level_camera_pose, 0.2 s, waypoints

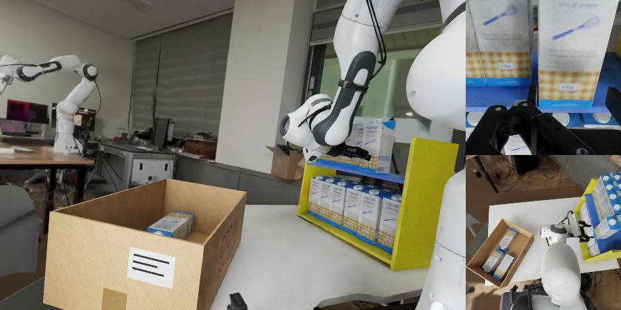R 471 11 901, 92 20 35, 36 0 -93, 75. Camera 359, 1 7 100, 99 -12 0
R618503475592520535536500407075

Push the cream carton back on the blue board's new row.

R623507477592520535535500406035
